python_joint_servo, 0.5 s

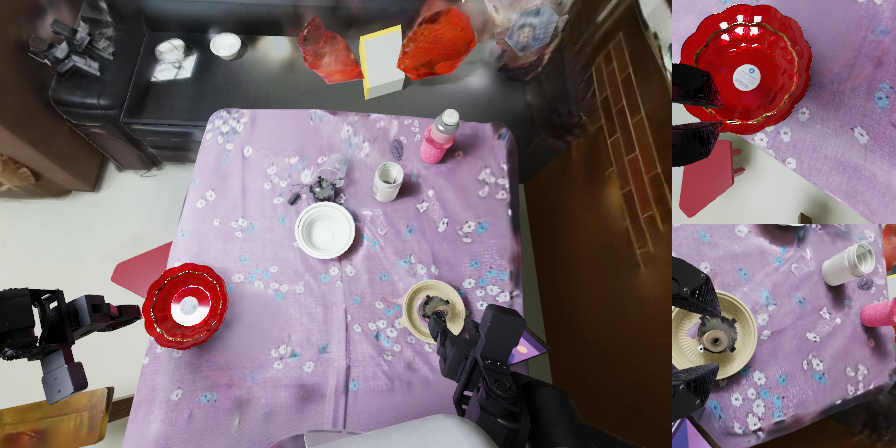R joints 0 -71 48 -154 -88 4 -82, 279 -210 169, 57 -10 -82, -17 -98 0, 47. L joints 96 72 71 -110 -42 -46 -37, 223 461 116, 8 -15 -99, -49 85 -17, 12. Camera 208 22 887, 33 3 -94, 9 -100 0
right.servo_j([-0.003, -1.242, 0.837, -2.683, -1.543, 0.066, -1.435])
right.gripper.move(0.047)
left.servo_j([1.668, 1.252, 1.239, -1.915, -0.741, -0.806, -0.640])
left.gripper.move(0.012)

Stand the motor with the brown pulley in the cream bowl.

finish()
